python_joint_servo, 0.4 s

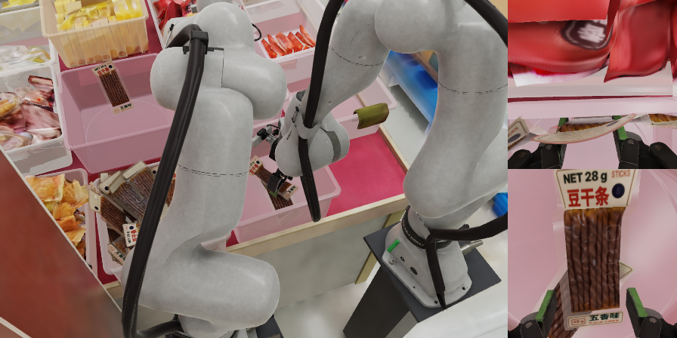R joints 5 23 25 -157 19 183 -19, 330 -62 33, 0 17 -99, 49 -86 -14, 76. L joints -35 43 15 -87 -10 149 -13, 736 -31 187, 33 -8 -94, -7 -100 6, 51. Camera -283 304 1113, 53 -24 -82, -41 -91 0
right.servo_j([0.087, 0.406, 0.438, -2.739, 0.338, 3.192, -0.328])
right.gripper.move(0.076)
left.servo_j([-0.611, 0.753, 0.254, -1.521, -0.176, 2.595, -0.225])
left.gripper.move(0.051)

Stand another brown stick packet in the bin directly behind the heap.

right.servo_j([0.107, 0.440, 0.409, -2.728, 0.330, 3.214, -0.340])
left.servo_j([-0.609, 0.755, 0.252, -1.520, -0.190, 2.597, -0.206])
left.gripper.move(0.012)
